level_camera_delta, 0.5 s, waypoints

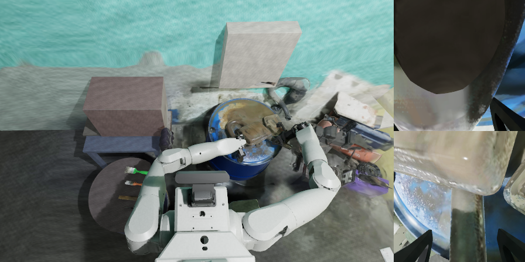R 568 1327 685, -57 82 0, 63 44 64, 68. L 290 1336 682, 3 88 47, -92 21 -34, 68. Camera 1438, 2 87 50, 100 -2 0

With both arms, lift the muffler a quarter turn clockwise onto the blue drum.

R499500501500500500432 L506498500501501499432
